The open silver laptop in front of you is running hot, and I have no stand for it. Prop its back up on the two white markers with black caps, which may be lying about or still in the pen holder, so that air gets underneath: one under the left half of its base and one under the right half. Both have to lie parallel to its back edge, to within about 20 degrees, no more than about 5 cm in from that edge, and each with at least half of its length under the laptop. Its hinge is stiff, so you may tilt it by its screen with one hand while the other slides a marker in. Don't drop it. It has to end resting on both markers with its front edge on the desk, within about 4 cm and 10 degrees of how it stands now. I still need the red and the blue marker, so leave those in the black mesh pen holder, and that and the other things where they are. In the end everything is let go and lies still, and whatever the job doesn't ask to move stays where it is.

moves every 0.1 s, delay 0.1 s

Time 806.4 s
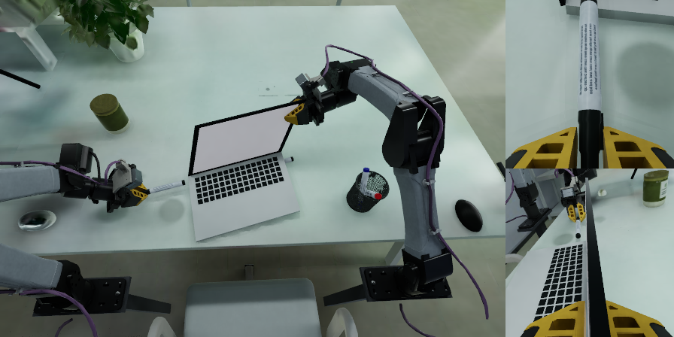C560 R527639371406520472475518595006 L428673327571567521531498405012

R500465486528495515495
R499463485528496514496
R499463485528496514496
R499468488526497513496
R498472492523497512496
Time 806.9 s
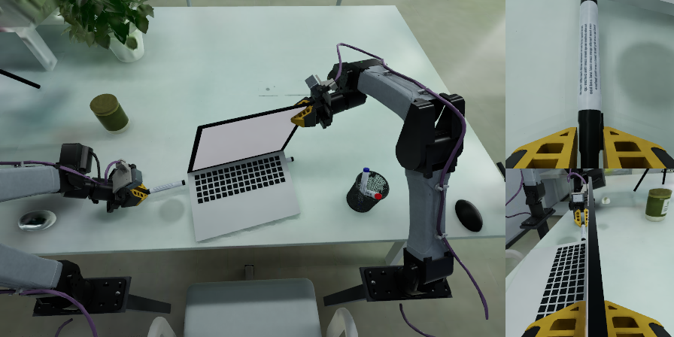C560 R530634365406519472473505596005 L428673327571567521531498405012

R497477495520498511496
R497481498517498509496
R497484498514498508496
R497487500510499506496
R499490500508499504496
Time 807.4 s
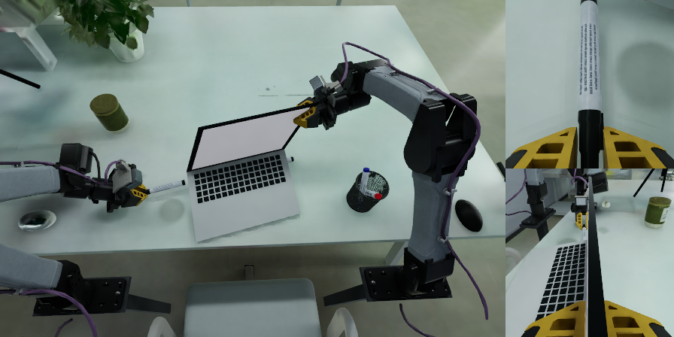C560 R531632363405518473473500596005 L428673327571567521531498405012

R498490500508499504496
R497488500509498505496
R497488500509498505496
R497488500510498505496
R497488500509498505496
R497488500509498505496
R497488501509499505496
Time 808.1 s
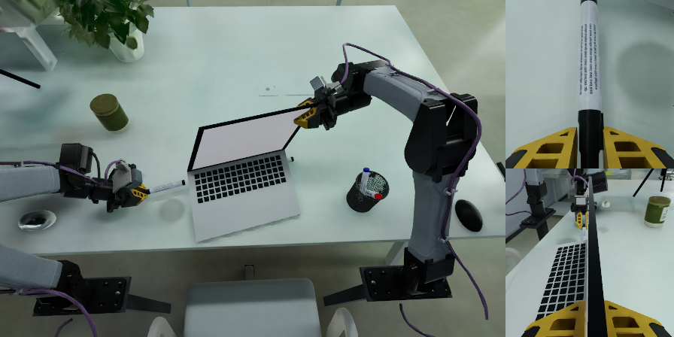C560 R531632363405518473473500596005 L428673328571567521531498405012

R497489501508499504496
R497490502508499504496
R497490502507499504496
R497490502507499504496
R498492502506499504496
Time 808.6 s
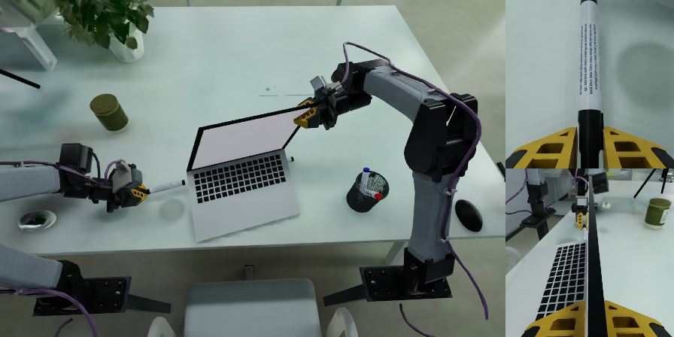C560 R531631363405518473472498596005 L428673328571567521531498405012

R499494502505500503496
R499495502504500503496
R499496502504500503496
R500497503503500503496
R500497503502501502496
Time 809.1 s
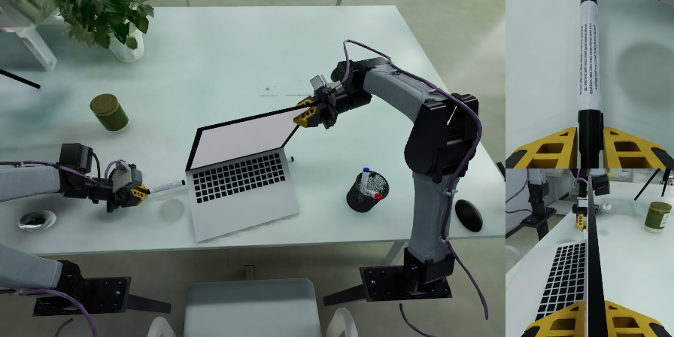C560 R530630362406518473471495596005 L428673328571567521531498405012

R500498503502501502496
R501503499499500499496 L507500508500500502490
R502510496494500495496 L513499516501499505490
R503511496494500495496 L524500520500499505490
R503511496494500495496 L531502521500499505490
R503511497494500495496 L536504520500498503490
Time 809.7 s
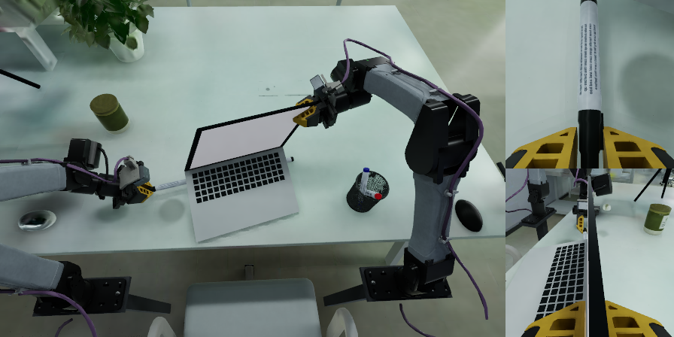C560 R530629362406518473471494596006 L433672330569570520529499404012

R503511497494500495496 L539507520499497502490
R503511496494500495496 L538508520499496500490
R503511497494500495496 L538507522500495498490
R502510497494500495496 L526512513499496495490
R502510498495500495496 L516517504498497493490
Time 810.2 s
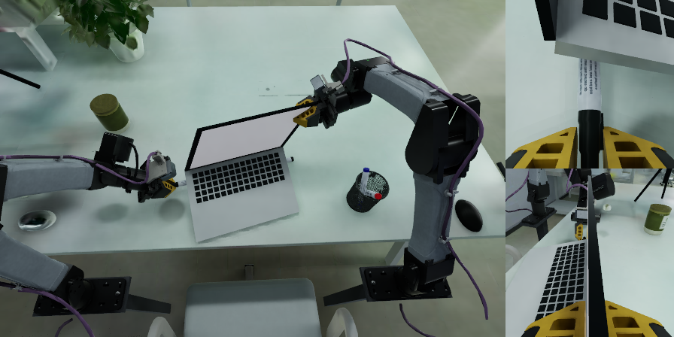C560 R530629362406518472471494595005 L448674334568571518528498404012

R501512502493500495496 L506515502500498495490
R499513506491500495496 L502512499501500497490
R497517512488500496496 L501509498
R498522515485501496496 L501508498
R499521513486502497496 L501509496
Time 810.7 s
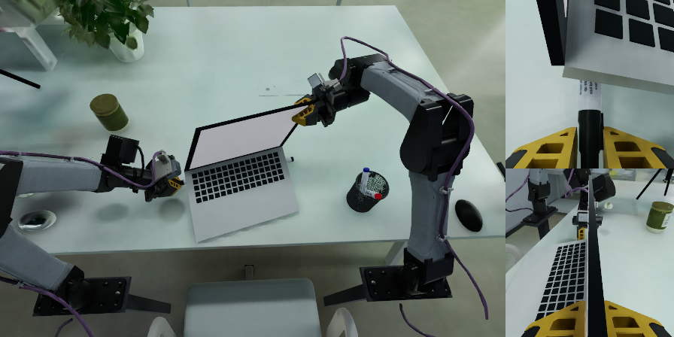C560 R529630363406519471470497595005 L450675336570568522530499405012

R500519511487502497496 L501510495
R500517510487502498496 L501510494
R499517511487502498496 L502510494
R500517511487502498496 L501509494
R500514509488502498496 L501505496
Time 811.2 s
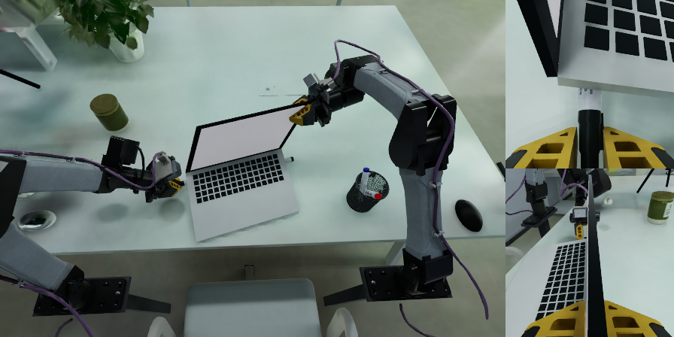C560 R528634367407519470470504595005 L451677336570568521530498405012

R500514508488502498496
R500514507488502499496
R500514508487502498496
R500513507488502499496
R501510505490502499496
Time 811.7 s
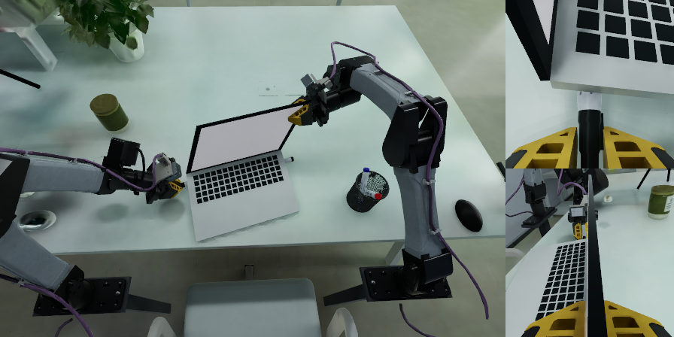C560 R528637369407519469470509595005 L451678335571567520529498404012

R501509503491502499496
R501509503491502499496
R501509503491502499496
R501509503491502499496
R501508503491502499496
R501508503491501499496
R500507502492501500496
R500505500493501500496
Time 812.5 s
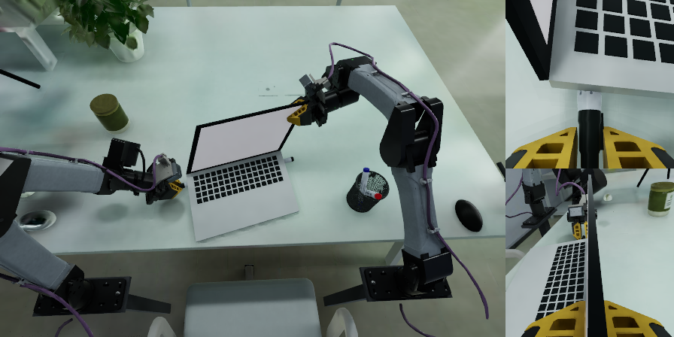C560 R527638370407519469471511595005 L450678335570568520530498405012

R501502497494501500496 L501497500
R501502497495501500496 L501497501
R501502497495501500496 L501497500
R500500497496500500496 L501497500
R500498497 L501498500
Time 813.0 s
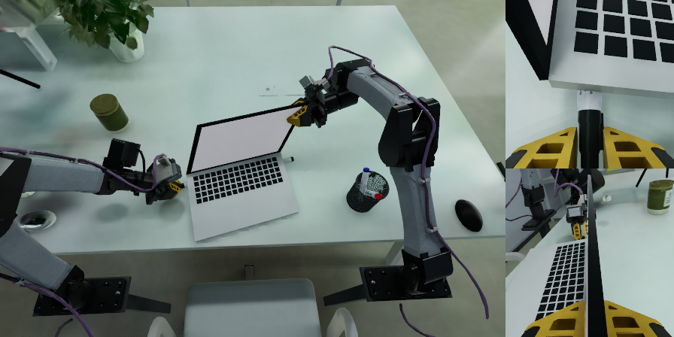C560 R528639370406517469471514595005 L450679335570568520530498405012

R500498498 L501497500
R501498498 L501498500
R501498498 L502498500
R500498498 L502498500
R500498498 L501498500
R500499498 L501498500
R501499498 L501498500
R501499498 L501498500
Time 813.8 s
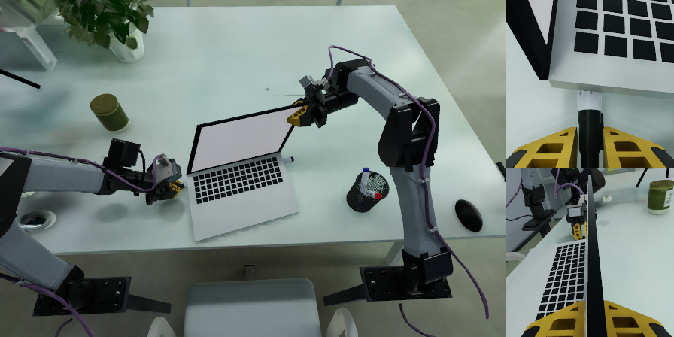C560 R528639370406517469471514595005 L450678335570568520530498405012

R501499498 L501498500
R500499498 L501498500
R500499498 L501498500
R500498498 L501498501
R501499498497500499540 L501498500500501499529
R501499498497500499540 L501498500500501499529
R501502498499500498532 L501498501501500500521
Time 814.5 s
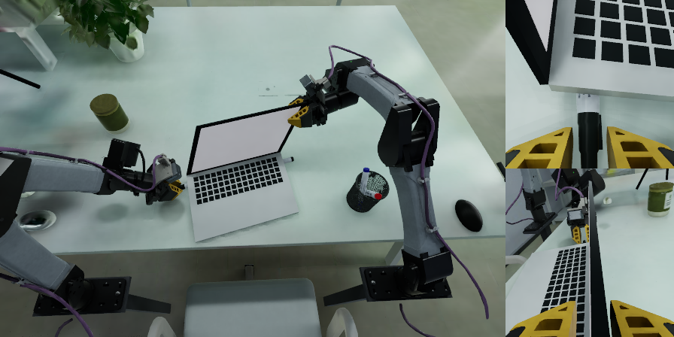C560 R528638370406515469472515595031 L451678334572567519529496404029

R501509498500499496507 L497502505502498503500
R501510499501499496500 L495503506502498504500
R501510499503499496500 L494504506502497504500
R501510500503499497500 L495504505502498504500
R501509500504499497500 L496504504501498504500
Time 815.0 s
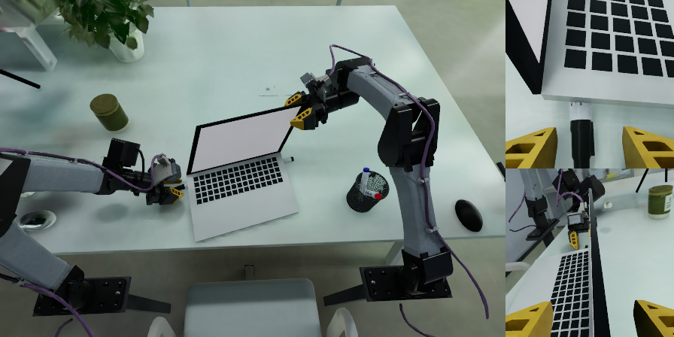C560 R528637369406513469472519594050 L452677334573565518527496404039

R510506506507501496500 L491498501501498503500
R520507511508503495500 L485491498
R530501517510506495500 L478481493500498501520
R538493523512509497500 L473476490500498500521
R531487520513508498500 L479482488498499499511
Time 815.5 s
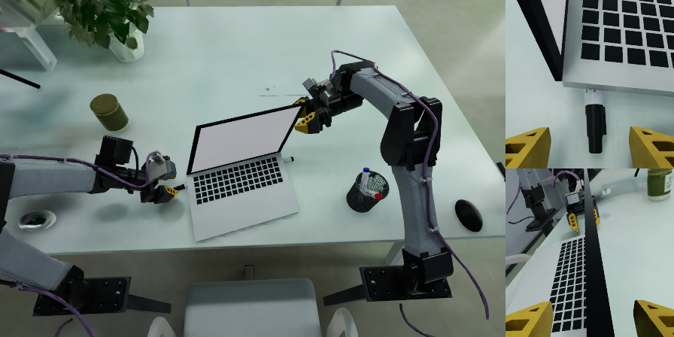C560 R533642370406519471476525594050 L447673335571567523531501405054

R524480518516506499510 L485487485497500498500
R518477515518505499510 L489491483496500497500
R515477514518504499506 L490490484497500496500
R514480514517504498500 L492491485497500496500
R514481516517504499500 L494495485496500496500
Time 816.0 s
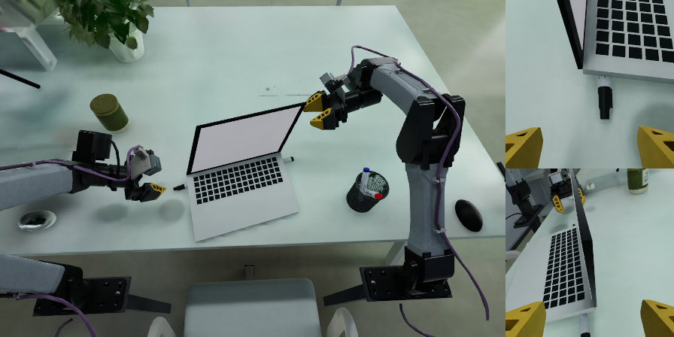C560 R543640374405524479485522596060 L440664335570566529534505406059

R512484514515503499500 L496500484495500496500
R510480513515503501500 L496498486496500496500
R509474513515503501500 L496496488498500495500
R507474512515503502500 L498499488497500496500
R505475511515502502500 L499503488496501496500
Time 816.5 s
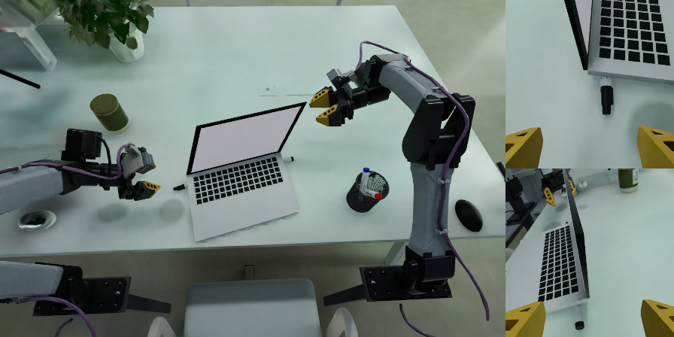C560 R547638376405526484489521597060 L438660335570564531536507407059

R502478510515501502500 L501507487495501497500
R501481510515501502500 L501508487494501497500
R500482510515500502500 L501508488495501497500
R501482510515500502500 L501508488495501497500
R501483509514500502500 L501507490496501497500
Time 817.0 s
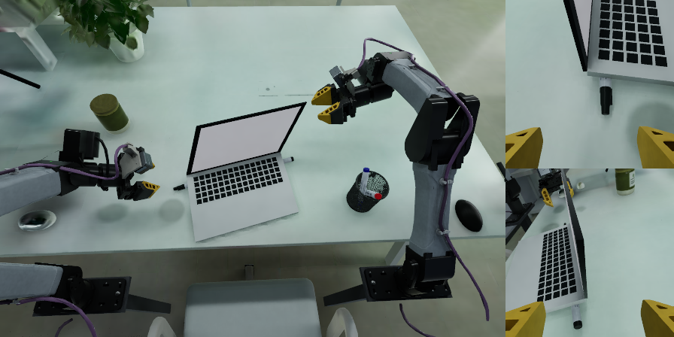C560 R548637377405527485490519598060 L438660333571563531535506407059

R501485508512500501500 L501503494497500498500
R500490506509500501500 L500501497
R500496505506500501500
R500502503
R500503501
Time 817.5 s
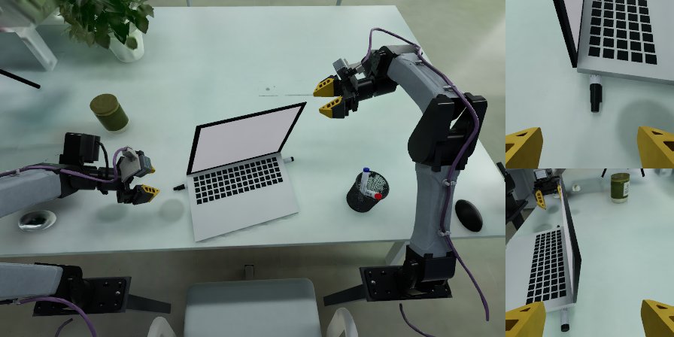C560 R548632379404527488490508599060 L438661331572563529535502406059

R500503500
R500503500
R500503500
R500503500
R500503500
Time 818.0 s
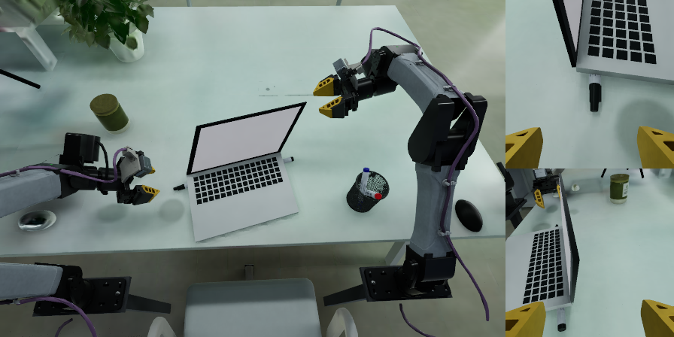C560 R548632379404527489490506599060 L438661331573563529535502406059

R500503500
R500503500
R500503499
R499503499
R500503500
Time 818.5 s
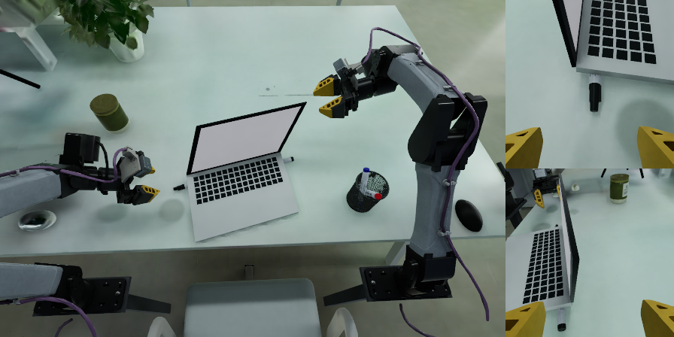C560 R548632379404527489490506599060 L438661331573563529535502406059

R499502499
R499502499
R499502499
R500502500
R500502500
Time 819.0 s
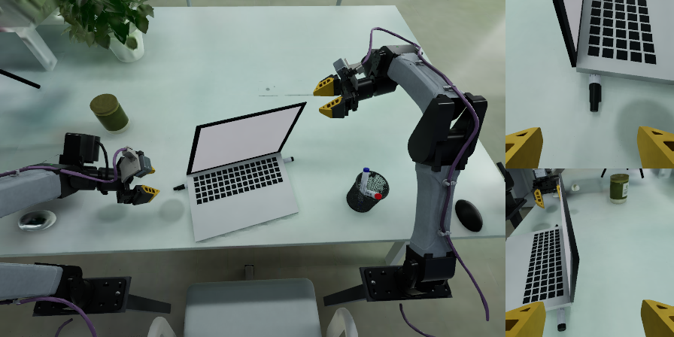C560 R548632379404527489490506599060 L438661331573563529535502406059

R500502500
R499502499
R500502500
R500502500
R500502500
done
